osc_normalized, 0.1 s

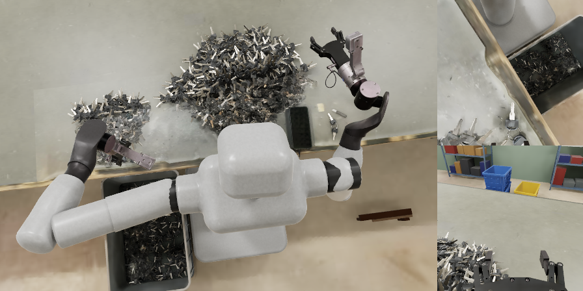R 466 -321 248, 93 28 -24, 29 -96 2, 71. L 192 406 48, -4 -6 -100, -87 49 1, 41. Camera -52 95 1350, 18 -3 -98, -12 -99 0

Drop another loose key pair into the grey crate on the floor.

[0.000, 0.000, 0.000, 0.000, 0.000, 0.000, -1.00, -0.021, -0.009, -0.024, 0.012, -0.006, 0.014, -0.16]
